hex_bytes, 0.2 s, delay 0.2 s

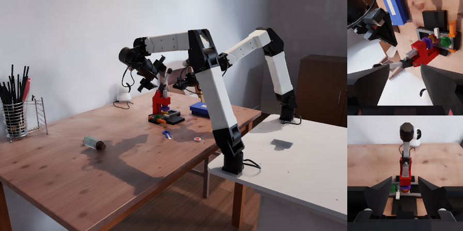R 22 320 1336, -70 42 59, 64 -2 77, 47. L -57 275 1227, 36 54 76, -60 76 -26, 44. Camera 502, 0 33 94, 100 -1 0

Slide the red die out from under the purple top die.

80C8037FD8008008007368008008008008008007D4
